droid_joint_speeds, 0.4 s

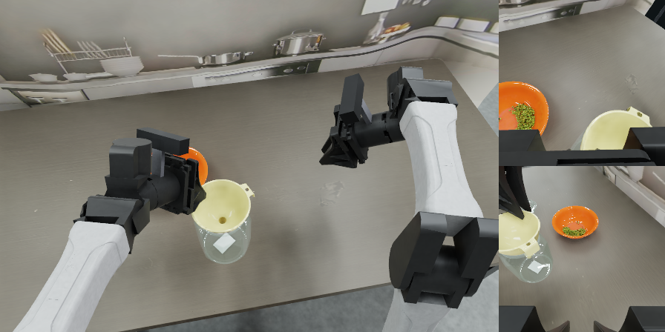R joints -17 115 116 -80 -54 -77, 421 -231 214, 34 74 -57, 91 -41 1, 27. L joints -16 91 74 -22 24 4, 393 44 185, 58 -58 -58, -59 -78 20, 29. Camera -1 2 824, 57 -10 -82, -17 -99 0

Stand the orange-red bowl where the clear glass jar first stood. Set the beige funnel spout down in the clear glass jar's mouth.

[0.00, 0.00, 0.00, 0.00, 0.00, 0.00, 0.64, 0.00, 0.00, 0.18, -0.06, -0.01, 0.01, 0.63]
